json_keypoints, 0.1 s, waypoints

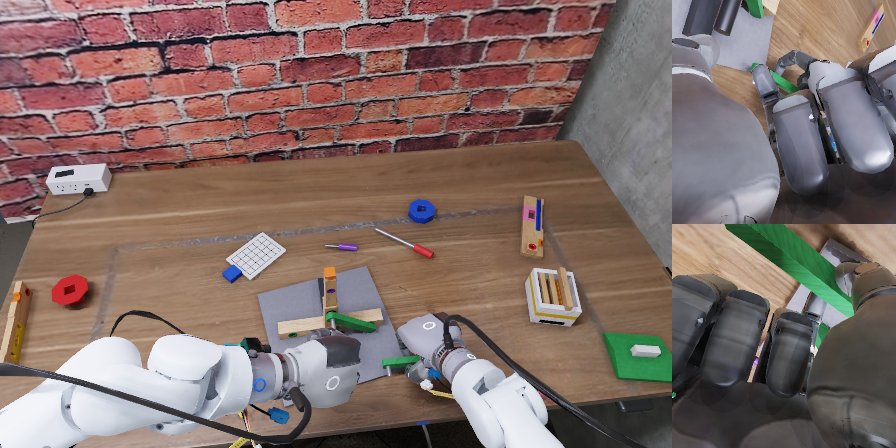R 380 -119 51, 5 -3 -100, -99 14 -5, 9, tips -51 -156 226, -50 -172 227, -26 -147 132, -5 -150 127, 11 -158 120. L 347 39 186, 77 -3 -64, -2 -100 2, 30, tips -73 148 216, -72 186 217, -34 149 119, -14 153 120, 4 157 115. Camera 41 66 873, 64 -10 -76, -15 -99 0
{"right": {"points": [373.7, -115.8, 171.3, 394.2, -121.5, 52.3, 365.2, -117.3, 50.7], "thumb": [-51.2, -156.4, 226.1], "index": [-50.5, -171.8, 226.5], "middle": [-26.2, -147.2, 132.5], "ring": [-5.1, -149.9, 127.0], "little": [11.4, -158.2, 120.4]}, "left": {"points": [254.5, 42.5, 262.6, 346.1, 14.3, 186.3, 347.0, 63.7, 185.1], "thumb": [-73.3, 148.5, 216.5], "index": [-71.8, 186.4, 216.8], "middle": [-33.8, 149.3, 119.4], "ring": [-14.3, 153.1, 119.5], "little": [3.8, 157.1, 114.7]}}

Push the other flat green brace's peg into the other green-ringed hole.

{"right": {"points": [349.5, -85.8, 168.5, 365.4, -90.2, 49.2, 345.9, -85.8, 48.1], "ring": [-5.1, -149.9, 127.1]}, "left": {"points": [265.8, 64.8, 242.2, 357.7, 35.6, 166.2, 358.4, 87.7, 164.9], "thumb": [-73.3, 148.6, 216.5], "index": [-71.4, 185.4, 216.5], "middle": [-33.8, 149.2, 119.5], "little": [3.8, 157.2, 114.6]}}
